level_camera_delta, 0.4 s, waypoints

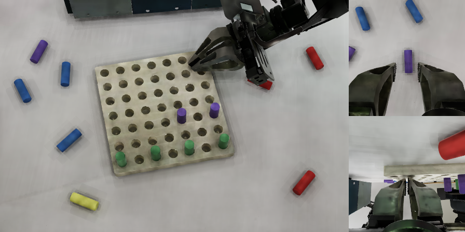R 37 674 403, -82 55 -17, 18 -3 -98, 2. L -337 656 441, 10 89 -44, -99 3 -16, 30. Camera 702, 0 91 42, 100 0 0

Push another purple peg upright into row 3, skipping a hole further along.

R500514495500499496499 L499528498494497502501
